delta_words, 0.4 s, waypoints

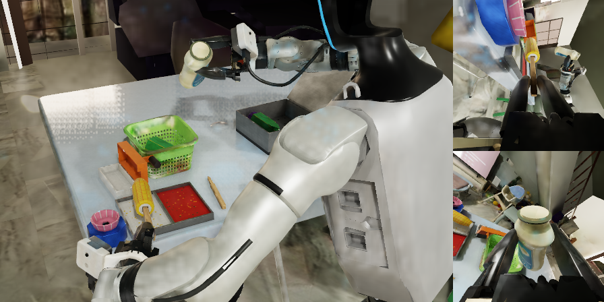R -53 331 955, -100 4 -7, -8 -70 71, 51. L -126 520 669, 9 7 99, 16 -99 5, 9. Camera 571, 0 48 87, 100 0 0

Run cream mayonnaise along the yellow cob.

R left 1 up 2 near 5 tipnear 16 close 40 L right 2 down 18 near 6 tipnear 1 close 9
